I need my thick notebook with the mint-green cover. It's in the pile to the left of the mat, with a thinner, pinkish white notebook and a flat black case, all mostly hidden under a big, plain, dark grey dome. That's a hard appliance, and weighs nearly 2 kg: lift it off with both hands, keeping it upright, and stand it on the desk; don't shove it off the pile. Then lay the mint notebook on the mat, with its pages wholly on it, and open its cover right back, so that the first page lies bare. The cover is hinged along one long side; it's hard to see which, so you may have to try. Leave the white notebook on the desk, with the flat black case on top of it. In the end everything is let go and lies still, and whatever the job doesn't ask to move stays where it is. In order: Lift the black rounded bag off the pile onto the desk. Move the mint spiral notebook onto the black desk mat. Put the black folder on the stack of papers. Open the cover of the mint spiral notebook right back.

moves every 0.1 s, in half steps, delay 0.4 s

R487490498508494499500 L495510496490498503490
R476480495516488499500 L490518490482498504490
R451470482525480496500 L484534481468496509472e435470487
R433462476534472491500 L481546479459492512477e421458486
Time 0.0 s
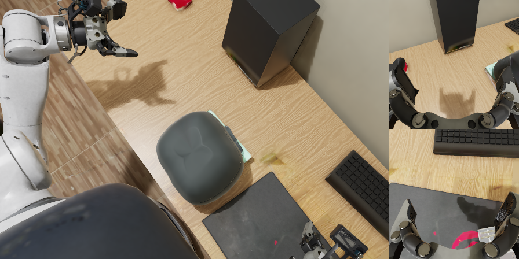C574 R583710237556562555571498430121e490701155 L463669362594524523524499403121e389691281

R407472464532472484492 L483558475452492514460
R393480456527476477492 L491560476447492511469
R380496461518480476491 L503558480448490509460
R379510462510482473500 L509558484451488506467e464470505
R377522474501482471494 L522556484453488503460e466472509
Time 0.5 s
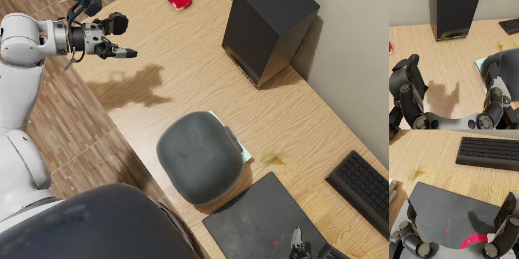C574 R572701236547543577583507445120e479697146 L460676359591535520530475408085e380686279

R378532480494486468500 L525566483452488504467
R382538498488484469500 L534566481453488503480
R388546507483482470500 L540564483454486501495
R402554525477476471500 L549570477456484499500
R409562539475472474500 L555576473454480501500e521516495
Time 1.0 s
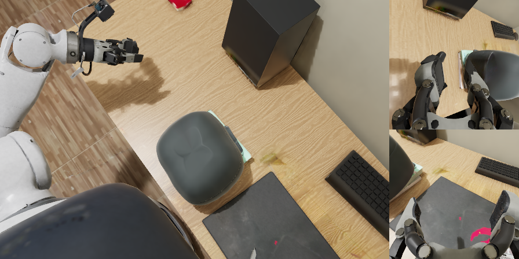C574 R544699228541520589591486461108e452678132 L462690355588547512541439432018e373681279

R430562565473466475500 L559588464453478503500e527520487
R445566584471460479500 L559594457452476504500
R473558600476458482500 L557598453455474507500
R490554607480456487500 L554592453460474507500
R506536589486466489500 L543570459469480505500
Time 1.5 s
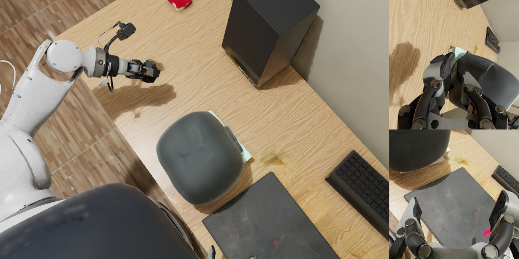C574 R519712234529528591588455485107e448668125 L473709349585552505551419470002e377685279

R514522568492476494500 L530550470479486502500
R508510536497488498500 L514526485489494502500
R508502513 L505510494
R500500503e510502497
hold
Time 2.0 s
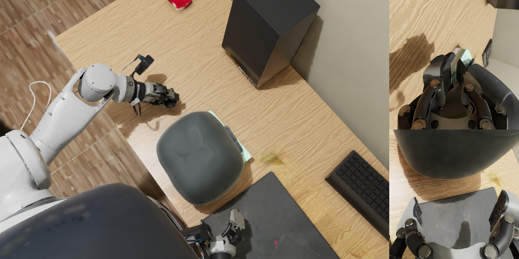C574 R513726256502544590581447524107e467688133 L485730339581558504558419510002e386691273

hold
hold
hold
R505512514501494498500 L520510480502502504500
R511520523501490498500 L535520466505502506500
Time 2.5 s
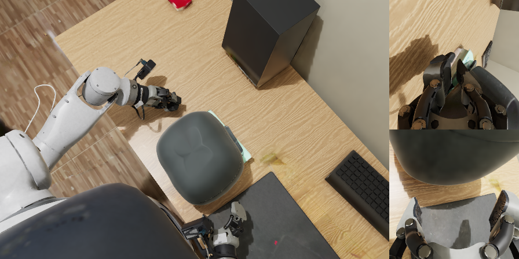C574 R515727259500545589580446527107e472692136 L486732338581559504558419513002e388692271

R513520522501490498500 L539514464505504504500
R505514526e535514513 L528510469
R497512530e526512515 L522508474
R495508526 L517508477
R496502522 L510504483
R497500520 L506500485
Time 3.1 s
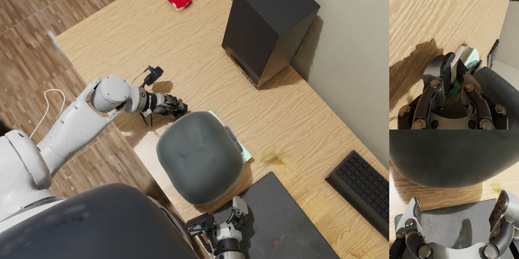C574 R516730263495544590578445531107e477694139 L491735332579562504561421510002e389692270

R497498518 L505498486
R497498510 L504496488
R494496505e512500494 L506494489
R492496504e514498491 L503494492
R489492504 L506490489
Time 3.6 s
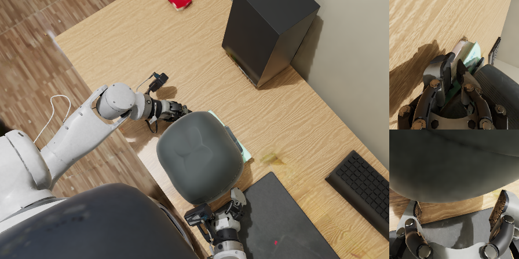C574 R515731268495544590578445531107e480697142 L494737328579561504561421510002e390693267

R488490506 L508486486
R486490505 L510486487
R488490506 L511486488
R488490506 L511488488
R488490506 L511488488
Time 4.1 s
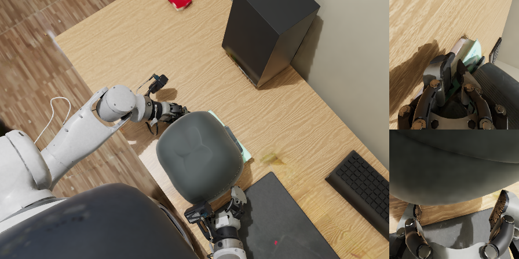C574 R516731270496545589577445531107e482697142 L494736327578563505562422510002e390693266

R488490506 L513488490
R488490506 L513486490
R488490506 L511486488
R488490506 L511488488
R488490506 L513488490
R488490506 L513488490
R488490506 L513488490
R488490506 L513488490
R488490506 L513488490
R488486506 L514484488
R487482508 L515480486
R487474510 L518474486
R486468512 L521468485499504494500
R486460512506498502500 L521462485499504494500
R486456512506498502500e512498494 L522456484500504493500
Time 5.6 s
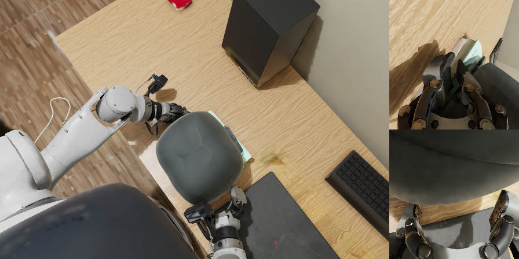C574 R516731269496545589577445531107e482697142 L494736326577563505563423511003e390693266

R486450509508498503500e516498492 L520448483499506492500
R486444509506496502500 L517444483498506493500
R484456511506496502500 L516456485498506493500
R486470512508498503500 L517470483499506492500
R486482509506498502500 L516480482499506492500
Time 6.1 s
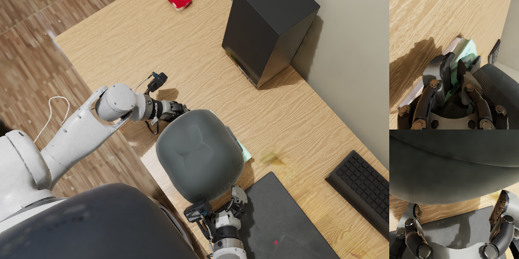C574 R516727269497547588577445531107e482697142 L494732327576564507563423511003e390693266

R486482509505498504500e507500498 L516480482499506492500
R486482509505496504500 L516482482498504493500
R487480510506496502500 L516482482498504493500
R486480509508496503500 L516482482498506493500
R486480509508496503500 L516482482499506494500
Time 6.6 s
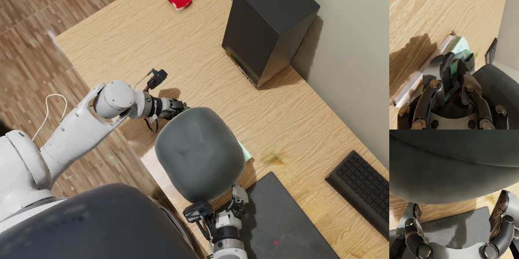C574 R516723270498547588577445531107e483697142 L494728327577564506563423511003e390693267

R486482509506498502500 L516482482499506494500
R487482510505498504500 L516482482498504493500
R486482509505498504500 L516482482498504493500
R486482509508496503500 L516482482498506493500
R486480509508496503500 L516482482498506493500
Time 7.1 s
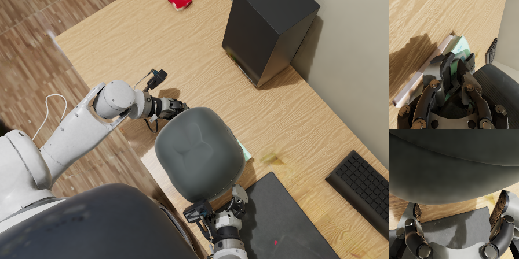C574 R516723270497546589577444531107e484697141 L494728327577564506563423511003e390693267

R486482509505498504500 L516482482498506493500
R488482509505498504500 L516482482498506493500
R486480509506496502500 L516482482498506493500
R486480509508496503500 L516482482499504494500
R486480509506496502500 L516482482499504494500
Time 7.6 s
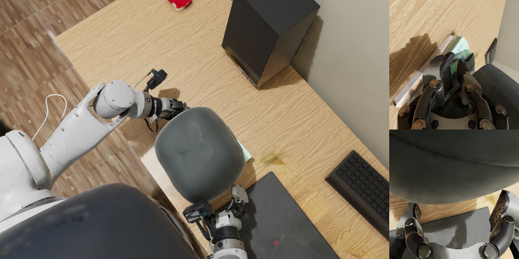C574 R516723270497546589577445531107e484696141 L494728327577564506563423511003e389693267

R487482510505498504500 L516482482498506493500
R487482510505498504500 L516482482498506493500
R486482509506496502500 L516482482498506493500
R486480509508496503500 L516482482498506493500
R486480509506498502500 L516482482498506493500
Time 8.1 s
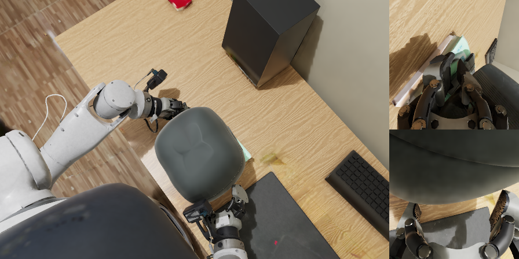C574 R515723270497546589577444531108e484696141 L494728327577564507563423511003e389693267

R487482510505498504500 L516482482498506493500
R487482510505498504500 L516482482498506493500
R486480509508496503500 L516482482498504493500
R486480509508496503500 L516482482498504493500
R486482509505498504500 L516482482498506493500
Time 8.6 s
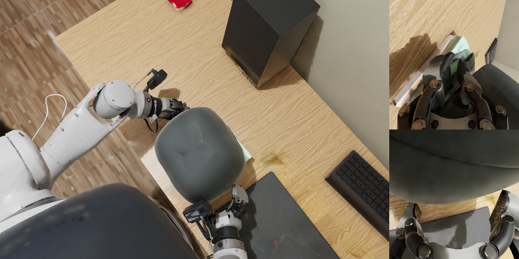C574 R516723270497546589577444531108e484697141 L494728327577564506563423511003e389693267

R488482509505498504500 L516482482498506493500
R487482510506496502500 L516482482498506493500
R486480509508496503500 L516482482498506493500
R486482509508496503500 L516482482498506493500
R486482509505498504500 L516484482498506493500
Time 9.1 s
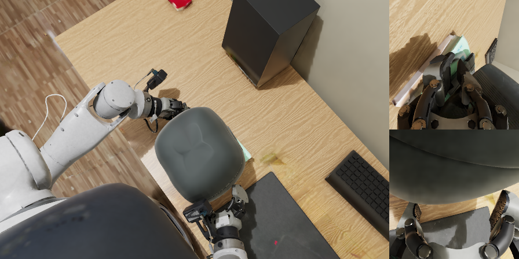C574 R516723270498547588577444531108e484697141 L494728327577564506563423511003e389693267

R486482509505498504500 L516484482498504493500
R486482509505498504500 L516484482498504493500
R486480509508496503500 L516482482498504493500
R486480509508496503500 L516482482498506493500
R486482509506498505500 L516484482499506494500
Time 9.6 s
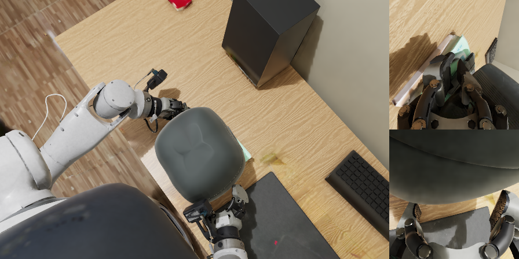C574 R516723270497547588577444531108e484697141 L494728327577564506563423511003e389693267

R486482509505498504500 L516482482499506494500
R487482510505498504500 L516482482498506493500
R487482510506498502500 L516482482498506493500
R486480509508496503500 L516482482498506493500
R486480509508496503500 L516482482498506493500
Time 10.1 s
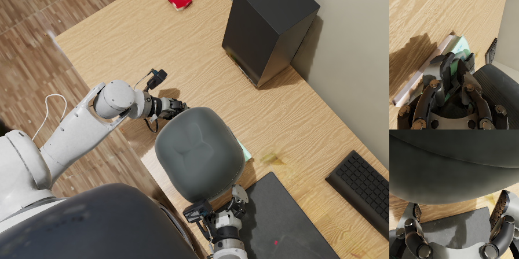C574 R515723270497546589577444531108e484697141 L494728327577564506563423511003e389693267

R487482508505498504500 L516484482498506493500
R488482509505498504500 L516484482498506493500
R487482510505498504500 L516484482498504493500
R486480509508496503500 L516482482498504493500
R486480509508496503500 L516482482498504493500
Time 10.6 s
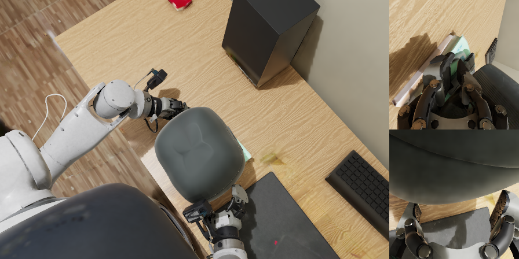C574 R515723270497546589577444531108e484696141 L494728327577564506563423511003e389693267

R487482510505496504500 L516482482498506493500
R488482509505498504500 L516482482499506494500
R488482509505498504500 L516482482499506494500
R487482508506498502500 L516482482498506493500
R487482508506498502500 L516482482498506493500
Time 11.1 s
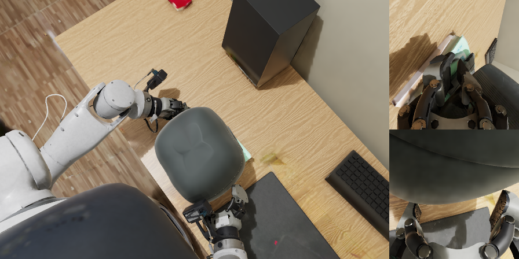C574 R515723270497546589577444531108e484696141 L494728327577564506563423511003e390693267

R485482516506496502500 L512482487498504493500
R483480523506494505500 L508482493498502493500
R479480535506490505500 L496482505499498494500
R475480544505488504500e538512526 L487482510499496494500
R472478559506484502500e551514538 L478482523498492493500
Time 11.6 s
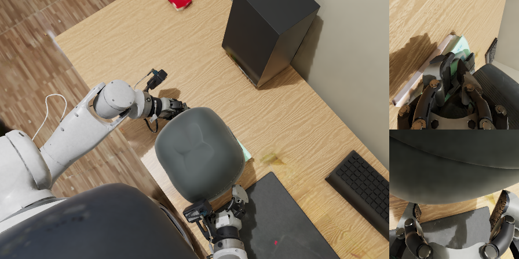C574 R516723270497547588577444531108e484697141 L494728327577564506563423511003e389693267

R470476567506482502500 L473480530498490493500
R467478575506480502500 L468482536499488494500
R462476579506480505500e552512568 L464482538499488494500
R465474564508484503500e552504551 L475484527498492493500
R464474565506484502500 L475484527498492493500
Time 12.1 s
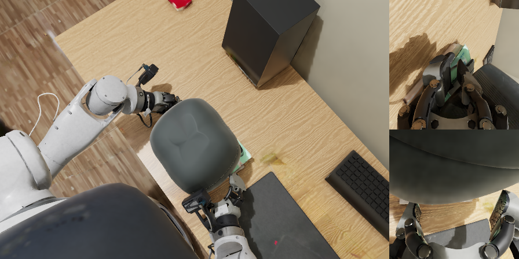C574 R513723278491547588575445537108e492699148 L488728334576564512562423516003e388692266

R462478571505482504500 L470486530498492493500
R453474580506480505500 L463484537499490494500
R449472579506482505500e546492572 L463484537499490494500
R447472578508482503500e548488570 L461486539499492494500
R447472575506482502500 L464488535499492494500
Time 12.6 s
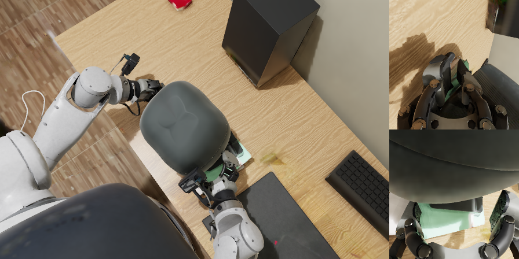C574 R509723291481547586570445545108e501701160 L478727344574564521560423523003e387691265

R442472574505484504500 L463486537500492493500
R437470575506484505500 L461486539500494493500
R435470574506484505500e521478573 L461488539499496494500
R433470570508486503500e520474570 L463488537499496494500
R434470568508488503500 L463488537499496494500
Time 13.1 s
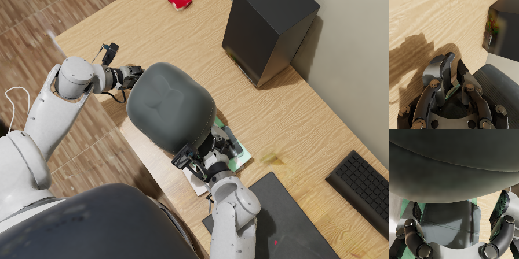C574 R502723308471547583564445554108e509700177 L465727357571564530557423530003e385691266

R431472566506488505500 L464490535501498496500
R430476565505488506500 L464494535501498496500
R428480564505490506500 L463500537498498496500e501498526
R438478551504492505500 L477500525
R439480549502492507500e491470556 L481504526498502496500
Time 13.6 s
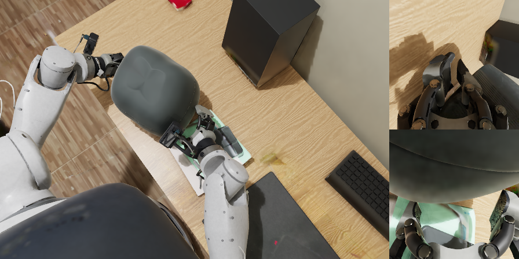C574 R492723323463547580559445559108e512695193 L450727368568564536553423535003e383690270

R436488552501492508500e489462562 L477512528495502496500
R436490550501492508500 L478514526494500498500
R442486544501492508500 L483512523
R452480534504494508500 L496506515498504496500
R457476528505494506500 L502502507495502496500
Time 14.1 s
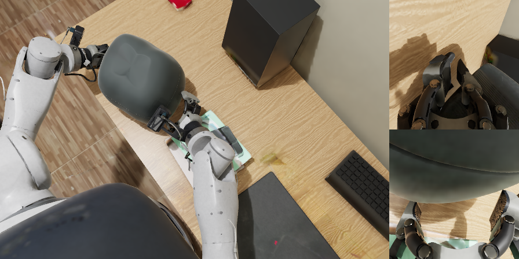C574 R481727336459549577557448564108e509689208 L437731379565566538553425539003e382688276

R467482521502496507500 L512506501495504496500
R473490517500496510500 L518514496494504498500
R476494512500496510500 L521514495494506498500
R479490512501498508500 L520512497497506498500
R483486510504498505500 L511502498
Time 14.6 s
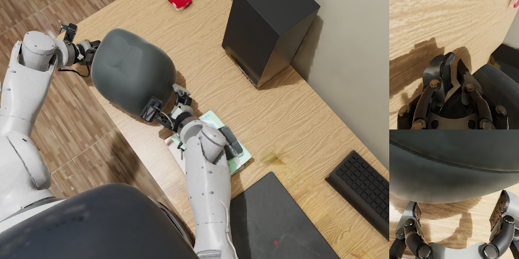C574 R475731342455550574557452567108e505683218 L430736384563568537553428544003e381687282

R489486504505496506500e511490506 L504496501
R500488497500498503500e521494498 L494494498
R513496490495498494500 L484494495
R515494486490498490500 L471494496
R517498480486500489500 L460502497
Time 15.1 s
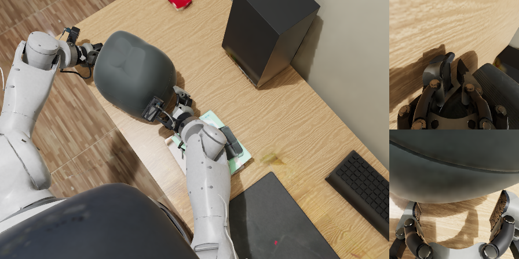C574 R474736342453552572558456569108e504680221 L429741384562571533555430546003e382686284

R519488481488500493500 L462498504
R514480481489500494500 L466494512
R511476486494502495500 L473492513
R503472492 L480490510
R502478494e525494496 L485490506
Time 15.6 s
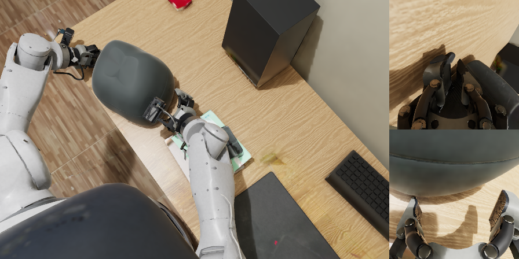C574 R477735339456560567554459573107e508680219 L424741383564569532554429545002e380685284

R504484495e528488499 L488492506
R511490496 L491494506
R507488498 L491494506
R502488497498500499500 L491494506
R502486497 L491494506
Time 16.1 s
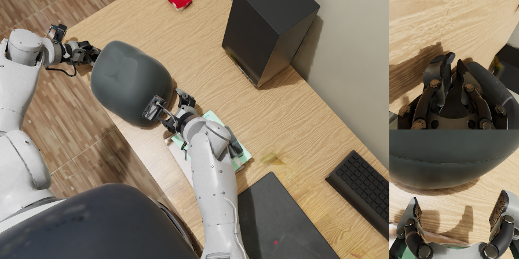C574 R478729336457563565554461574107e512681217 L419739385564569533554429545002e378683286

R502488497e519488501 L492494504
R504494498e519488501 L494496501
R508502499 L496500499
hold
hold
